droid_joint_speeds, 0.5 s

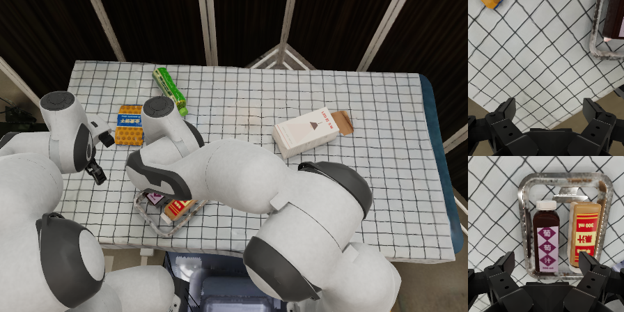R joints 54 19 -4 -118 15 138 37, 366 219 148, -10 12 -99, -68 -73 -2, 80. L joints 14 -12 10 -152 18 135 7, 342 438 171, -15 13 -98, -66 -75 0, 85. Camera 5 -9 1133, 39 2 -92, 5 -100 -1

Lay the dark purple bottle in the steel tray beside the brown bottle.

[-0.07, -0.09, -0.01, -0.05, -0.01, -0.04, -0.06, 0.00, 0.00, 0.00, 0.00, 0.00, 0.00, 0.00, 0.00, 0.00]
